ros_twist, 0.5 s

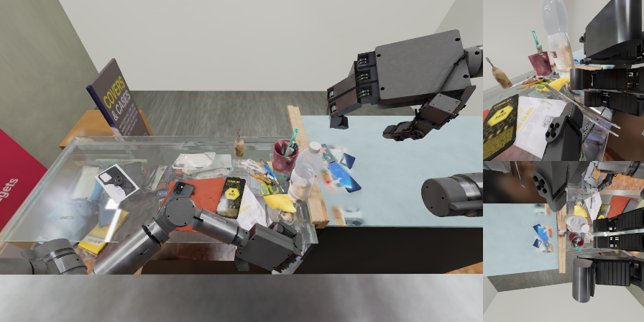R 385 -253 361, 20 -16 -97, -63 -78 0, 61, tips -59 -57 143, -75 -126 141, -52 -147 140, -6 -90 64. L 291 -94 36, 82 -6 -57, -9 -100 -3, 0, tips -57 95 115, -56 114 113, -22 95 86, -11 105 32. Base. Head 0 50. Camera 58 -1 632, 64 0 -77, 0 -100 0

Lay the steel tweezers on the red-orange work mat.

right_twist: {linear: {x: 0.000, y: 0.000, z: 0.000}, angular: {x: 0.00, y: 0.00, z: 0.00}}
right_gripper: {position: 0.063}
right_thumb: {thumb_x: 0.000, thumb_y: 0.000, thumb_z: 0.000}
right_index: {index_x: 0.000, index_y: 0.000, index_z: 0.000}
right_middle: {middle_x: 0.000, middle_y: 0.000, middle_z: 0.000}
right_ring: {ring_x: 0.000, ring_y: 0.000, ring_z: 0.000}
left_twist: {linear: {x: 0.003, y: 0.001, z: 0.015}, angular: {x: -0.01, y: 0.00, z: 0.00}}
left_gripper: {position: 0.000}
left_thumb: {thumb_x: 0.001, thumb_y: 0.001, thumb_z: -0.002}
left_index: {index_x: 0.000, index_y: 0.000, index_z: 0.000}
left_middle: {middle_x: 0.000, middle_y: 0.000, middle_z: 0.000}
left_ring: {ring_x: 0.000, ring_y: 0.000, ring_z: 0.000}
cmd_vel: {linear: {x: 0.000, y: 0.000}, angular: {z: 0.000}}
head: {pan: 0.00, tilt: 0.00}
